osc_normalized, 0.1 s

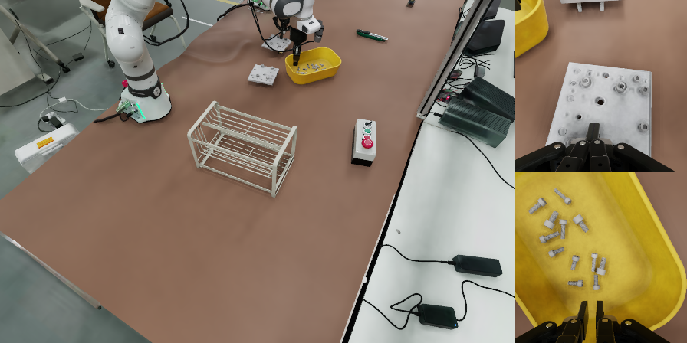R 405 -7 60, 0 0 -100, 39 -92 0, 13. L 241 174 50, 7 -53 -85, -99 -14 0, 0. Camera 861 -1133 869, -30 51 -81, 87 50 -1

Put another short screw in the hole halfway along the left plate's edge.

[-0.002, 0.003, -0.004, 0.000, 0.000, 0.000, 0.68, 0.000, 0.000, 0.000, 0.000, 0.000, 0.000, 1.00]
